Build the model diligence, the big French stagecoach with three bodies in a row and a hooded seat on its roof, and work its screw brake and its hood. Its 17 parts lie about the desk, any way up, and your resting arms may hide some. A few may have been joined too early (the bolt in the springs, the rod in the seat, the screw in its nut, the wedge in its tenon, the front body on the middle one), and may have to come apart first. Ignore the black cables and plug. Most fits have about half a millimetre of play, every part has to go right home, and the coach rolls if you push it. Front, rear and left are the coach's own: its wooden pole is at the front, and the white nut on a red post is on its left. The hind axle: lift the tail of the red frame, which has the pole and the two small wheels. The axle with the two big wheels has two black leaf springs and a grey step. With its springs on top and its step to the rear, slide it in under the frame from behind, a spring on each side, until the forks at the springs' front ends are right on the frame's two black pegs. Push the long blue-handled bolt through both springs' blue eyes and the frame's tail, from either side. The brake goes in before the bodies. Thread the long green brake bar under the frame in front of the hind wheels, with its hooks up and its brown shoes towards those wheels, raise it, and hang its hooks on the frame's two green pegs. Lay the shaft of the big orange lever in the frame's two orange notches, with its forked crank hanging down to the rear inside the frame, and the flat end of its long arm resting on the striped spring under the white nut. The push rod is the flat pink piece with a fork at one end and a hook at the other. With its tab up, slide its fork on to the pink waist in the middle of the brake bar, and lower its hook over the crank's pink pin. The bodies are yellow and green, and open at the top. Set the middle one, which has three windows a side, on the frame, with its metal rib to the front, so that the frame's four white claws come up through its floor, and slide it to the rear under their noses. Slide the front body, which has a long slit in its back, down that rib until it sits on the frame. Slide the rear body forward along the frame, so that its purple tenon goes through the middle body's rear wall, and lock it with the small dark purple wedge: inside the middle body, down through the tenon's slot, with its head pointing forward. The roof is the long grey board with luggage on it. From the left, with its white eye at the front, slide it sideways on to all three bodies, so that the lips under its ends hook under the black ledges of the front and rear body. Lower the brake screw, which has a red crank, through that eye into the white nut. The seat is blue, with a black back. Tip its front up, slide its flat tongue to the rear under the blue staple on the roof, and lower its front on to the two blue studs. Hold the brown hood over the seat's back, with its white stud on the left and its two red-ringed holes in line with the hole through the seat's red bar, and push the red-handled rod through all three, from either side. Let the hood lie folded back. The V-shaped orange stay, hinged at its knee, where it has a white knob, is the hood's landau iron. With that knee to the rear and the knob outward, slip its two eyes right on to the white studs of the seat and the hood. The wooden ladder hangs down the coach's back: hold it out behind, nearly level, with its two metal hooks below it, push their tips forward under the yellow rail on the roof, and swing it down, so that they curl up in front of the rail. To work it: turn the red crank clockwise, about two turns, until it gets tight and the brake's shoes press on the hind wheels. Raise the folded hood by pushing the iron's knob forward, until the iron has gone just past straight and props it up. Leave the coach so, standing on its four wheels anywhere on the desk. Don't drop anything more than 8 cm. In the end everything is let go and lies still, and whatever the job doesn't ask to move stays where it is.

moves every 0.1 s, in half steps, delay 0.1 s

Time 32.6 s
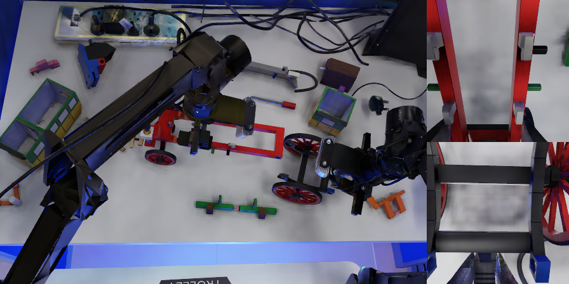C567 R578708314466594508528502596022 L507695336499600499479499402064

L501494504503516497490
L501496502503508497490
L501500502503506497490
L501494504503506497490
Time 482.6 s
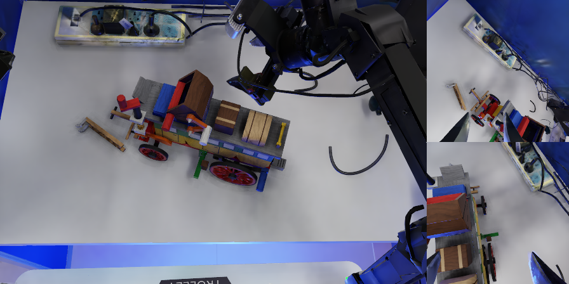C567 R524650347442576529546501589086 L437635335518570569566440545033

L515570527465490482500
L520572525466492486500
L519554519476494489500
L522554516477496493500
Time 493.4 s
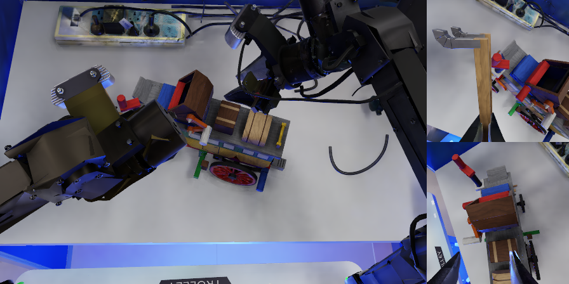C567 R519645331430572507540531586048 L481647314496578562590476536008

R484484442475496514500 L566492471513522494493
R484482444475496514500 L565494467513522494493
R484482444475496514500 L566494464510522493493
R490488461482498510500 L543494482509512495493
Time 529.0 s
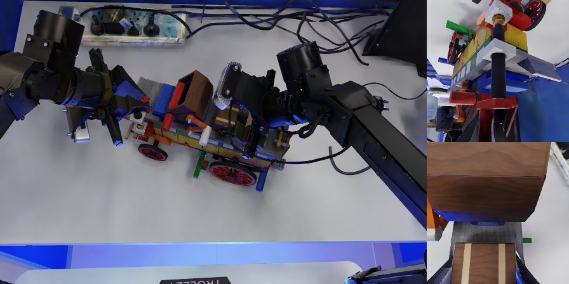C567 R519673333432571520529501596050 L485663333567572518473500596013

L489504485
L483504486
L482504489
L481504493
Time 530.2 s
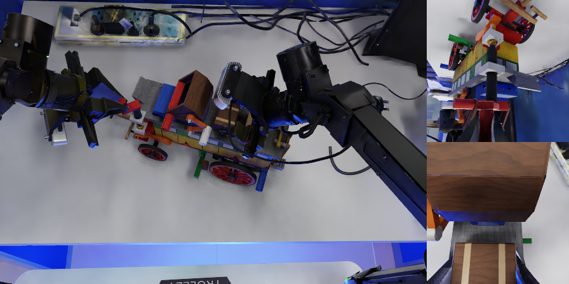C567 R518673333432571520529501596050 L476664334567572519472501596013

L502502514
L505502515
L507502515
L507502508
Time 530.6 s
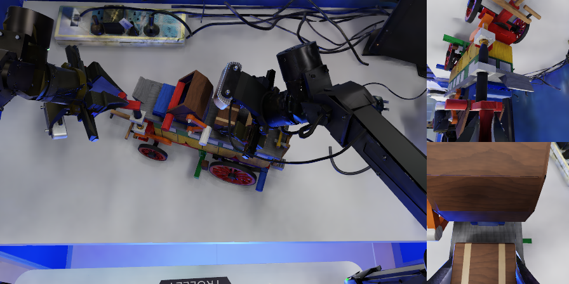C567 R518673333432571520529501596050 L476664337566572519472500596013

L506502505
L505500503
L503500503
L503502501
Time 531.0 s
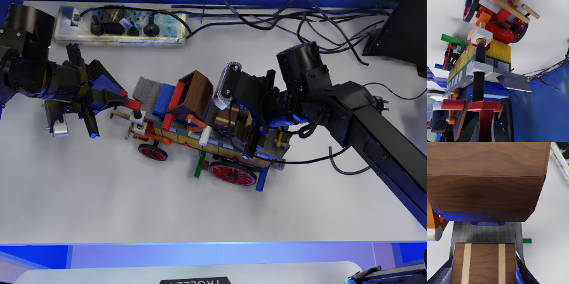C567 R518673333432571520529501596050 L476664337566572519472501596013

hold
hold
hold
hold
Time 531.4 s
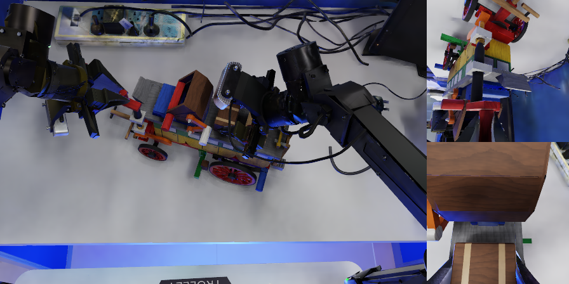C567 R518673333432571520529501596050 L476664338567572519473500596013

hold
hold
hold
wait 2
L508500506
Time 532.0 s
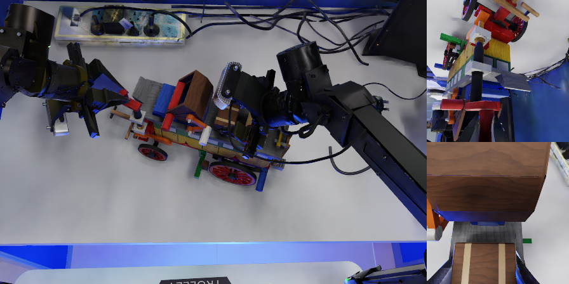C567 R518673333432571520529501596050 L476664338567572519473500596013

L512500513
L519500513
L521502508
L522502504
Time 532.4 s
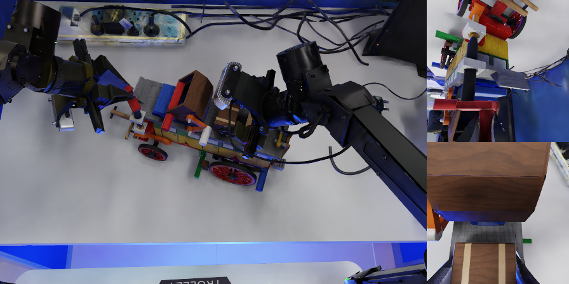C567 R518673333432571520529501596050 L479664340568571518474500597013

L521502502
L520502496
L517502493
L512502490
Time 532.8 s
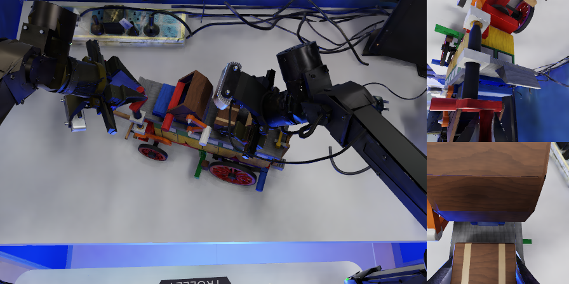C567 R518673333432571520529501596050 L484665339569571516475502597013

L510502491503496503490
L507502487
L503502484
L500502481
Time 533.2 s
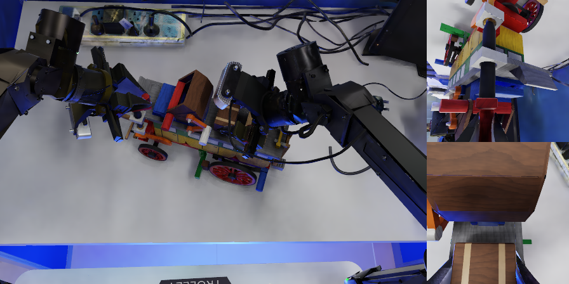C567 R518673333432571520529501596050 L486665336568571518474500597013

L498502480
L491502480
L488502481
L482504483
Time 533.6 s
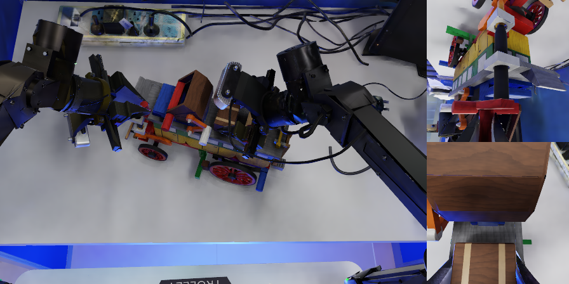C567 R518673333432571520529500596050 L485665332568571519474499597013

L479504486
L476504491
L473504494
L471504501
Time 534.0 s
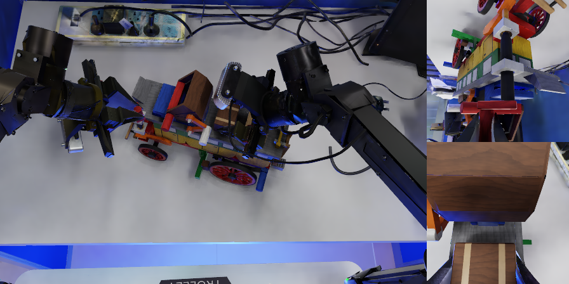C567 R518673333432571520529500596050 L482665330569570518474500597013

L471504507
L473504515
L475504520499496504490
L479504526502496506490
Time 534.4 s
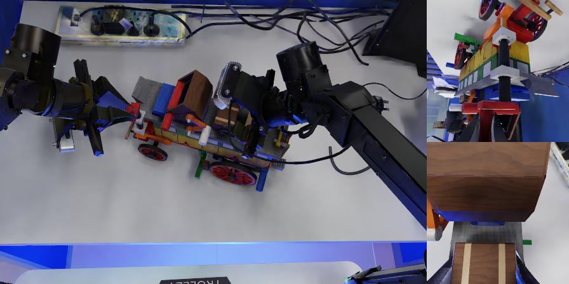C567 R518673333432571521530501595050 L479666331570569516475503597013

L481504527504494507490
L482506531507494508490
L484506536507492508490
L485506540507492508490
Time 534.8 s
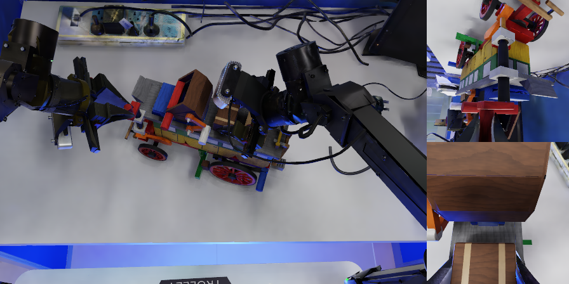C567 R518673333432571521530501595050 L478665332571569513477504597013

L486506542507492508490
L485508538509490510490
R499502496 L484508535510490512490
R498502494 L481508533510490512490
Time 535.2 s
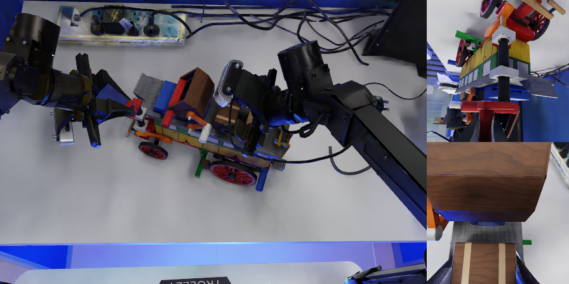C567 R519673334432571521531502595050 L479665333572568512478506597013

R499500496 L481508533510490512490
R499502496 L481508533510490512490
R499502496 L481508533510490512490
R497500497 L481508533510488512490
R497500497 L481508533510488512490
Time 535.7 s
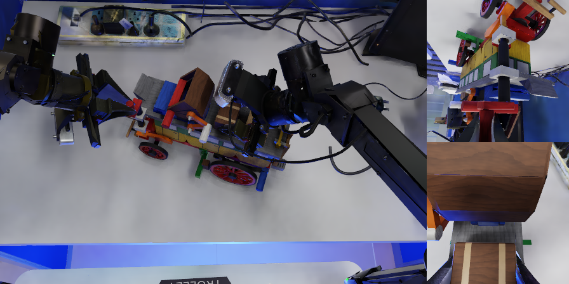C567 R519673333433571521531501595050 L479665333572568511479506598013

R497500497 L482508535510488512490
R497500497 L482508535510488512490
R497500497 L482508535510488512490
L480508536510488512490
L480508536510488512490
L482508535510488512490
L484508528510488512490
L486506521510488512490
L488506516510488512490
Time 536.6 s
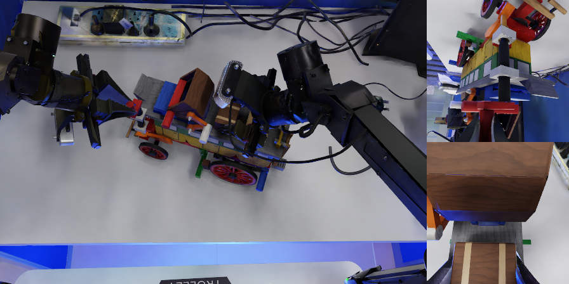C567 R519673333433571521530500595050 L479665332572569512479505598013

L489504512509488510490
L492504507509490508490
L493504504507492508490
L491504505505494509490
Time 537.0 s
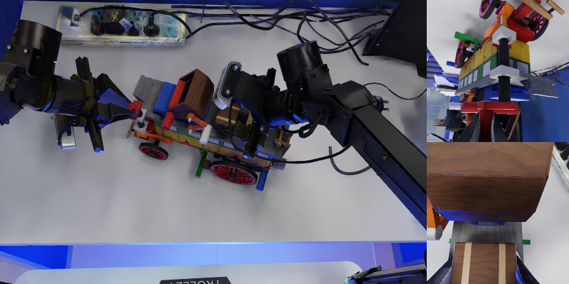C567 R519673333433571521529499596050 L480666332571569516476503597013

L492504500503494510490
L494502495502494508490
L494502494502494508490
L495502497502494506490
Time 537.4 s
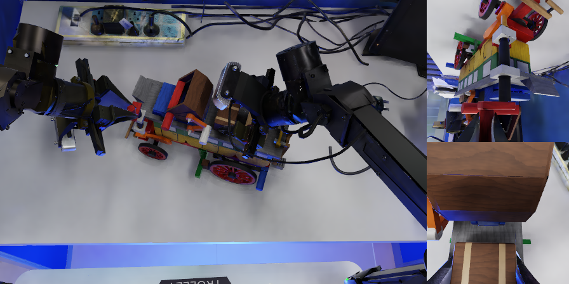C567 R518673333433571521528499596050 L480666331569570517475501597013

L494502500499496504490
L494502502
L494502500
L494502500
L494502500
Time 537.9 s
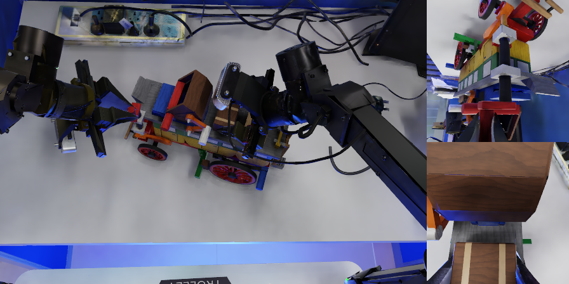C567 R518673333433571520529500596050 L480666331569570518474501597013

L494502500
L496502499
L496502501
L496502501
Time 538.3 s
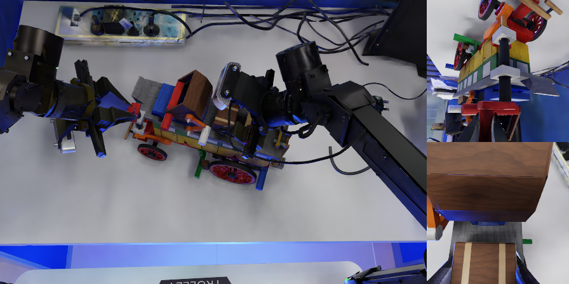C567 R518673333432571520529501596050 L479666331568571518474501597013

hold
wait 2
L496502501
L492502502
L491502505
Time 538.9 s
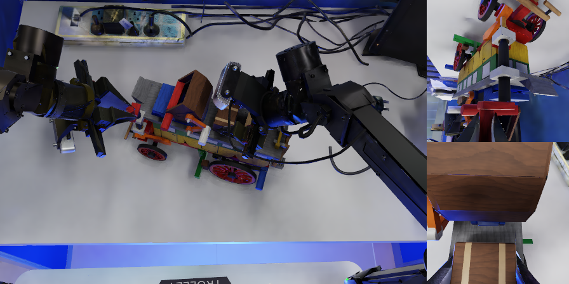C567 R518673333432571520529501596050 L479666331568571518473501596013

L489502506
L493502504
L497500503
hold
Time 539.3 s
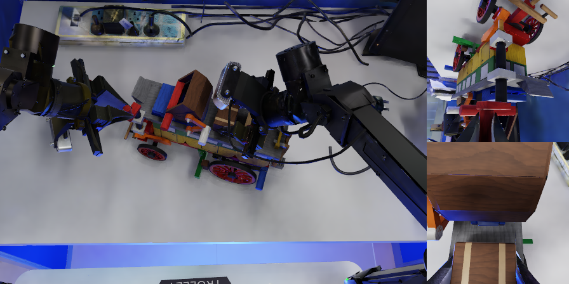C567 R518673333432571520529501596050 L478666331568571518474501596013

hold
hold
L495502506
L492502509
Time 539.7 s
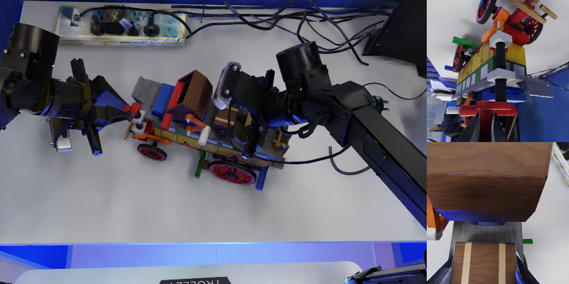C567 R518673333432571520529501596050 L477666331568571518473501596013

L493500511
L491502511
L492502515
L493502517
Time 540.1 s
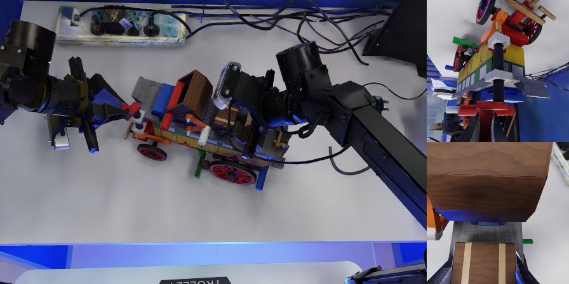C567 R518673333432571520529501596050 L477666332569571517474502597013

L493500519
L494500521
L496502520505498503490
L497500518507498502490
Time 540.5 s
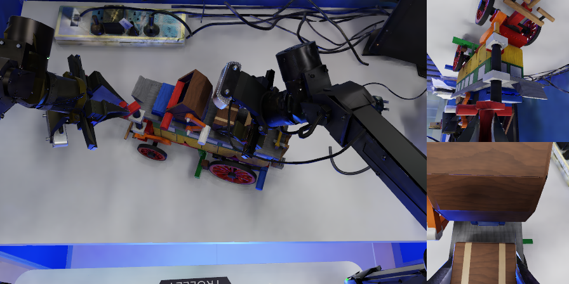C567 R518673333432571520530501595050 L476666333569571515474504597013

L497502516507498502490
L497502516507498502490
L497500516507498502490
L497500516507498502490
L497500516507498502490
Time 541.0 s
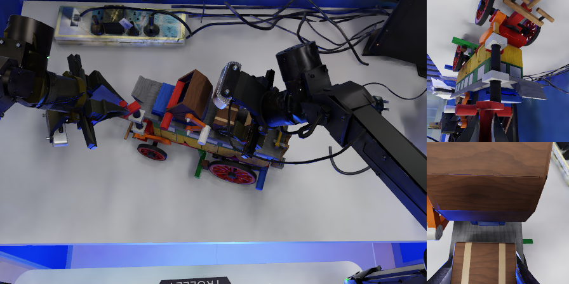C567 R518673333432571520530501596050 L476666333568571516474504597013

L498500513506498500490
L500500508
L503500503
hold
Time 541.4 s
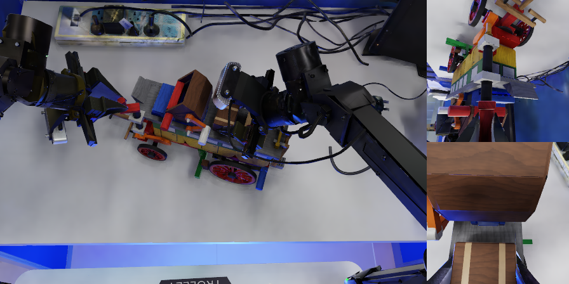C567 R518673333432571520529501596050 L475666335568571518473501596013

hold
hold
hold
hold
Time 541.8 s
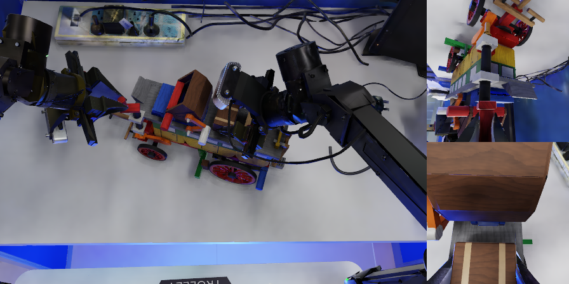C567 R518673333432571520529501596050 L475666335568571519472501596013

hold
hold
hold
L501500496
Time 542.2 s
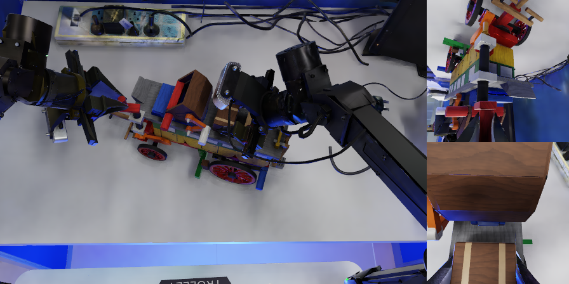C567 R518673333432571520529501596050 L475666336568571519472500596012

L501500496
L500500500
L501500504
L502500508
L501500510
L502500506
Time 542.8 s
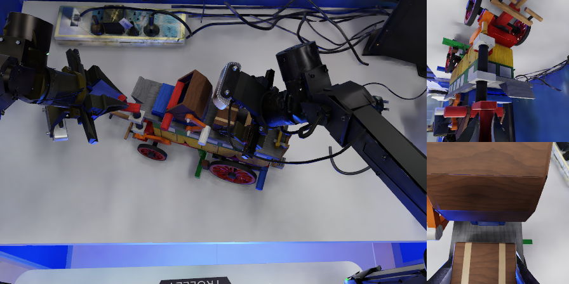C567 R518673333432571520529501596050 L475666337568571519473500596012

hold
hold
hold
L502500506
L502500508
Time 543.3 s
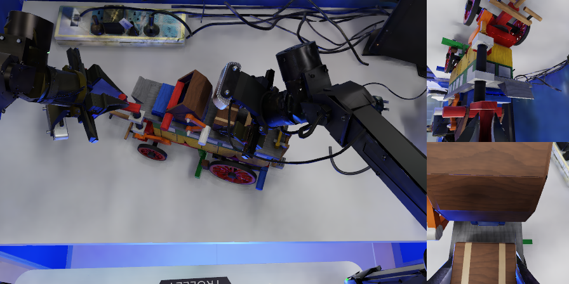C567 R518673333432571520529501596050 L476666337568571519473501596012

L503500510
L505500509
L505500509
L504500507
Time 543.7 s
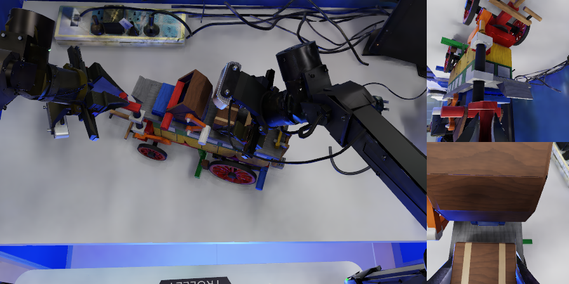C567 R518673333432571520529501596050 L476666338568571518473501596012

L504500505
L504500505
L504500505
L502500506
L502500506
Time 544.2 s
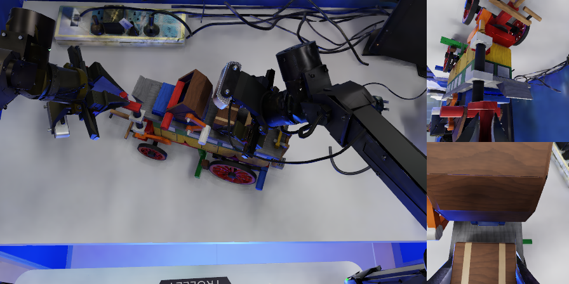C567 R518673333432571520530501596050 L476666338568571518473501596012

L503500503
L501500504
L501500504
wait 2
L504500505
L504500507
L507500508
L507500508
L506500506
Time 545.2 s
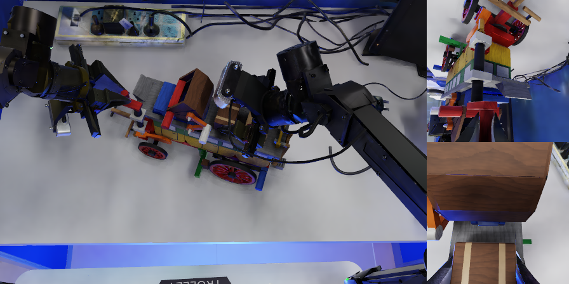C567 R519673333433571521530500595050 L476666339568571518472501596012

L505500503
R497500497 L505500503
R497500497 L505500503
R497500497 L505500503
R497500497 L505500503
R497500497 L505500503
L505500503
L503500503
L503500503
L505500503
L505500503
L505500503
L506500505
L508500506
L511500507
L513500508
L513500507
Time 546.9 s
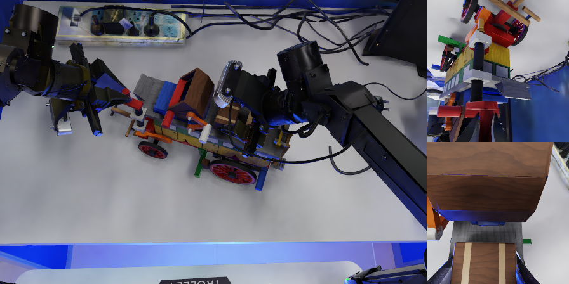C567 R519673334433571522531500595050 L477666340567572519472502596012

R499500496 L512500505
R499500496 L511500503
R499500496 L511500503
R497500497 L511500503
R497500497 L511500503
R499500496 L511500503
L511500503
R497498497 L511500503
R497498497 L511500503
R497498497 L511500503
L509500503
L509500503
L506500500504502499520
L501500496504504499520
L494498489502502499515
